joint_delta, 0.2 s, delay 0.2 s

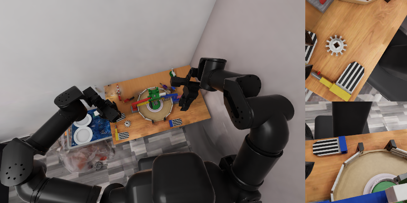R joints 32 -177 -4 -104 -104 -1 68, 363 -141 113, -44 30 -85, 88 -4 -47, 31. L joints -125 63 -130 -107 23 -17 -80, 364 243 91, -24 -18 -95, -62 78 1, 27. Camera 163 52 908, 31 -4 -95, -15 -99 -1

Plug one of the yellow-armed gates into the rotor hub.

R500500500500500500500501 L534453504596490389481501
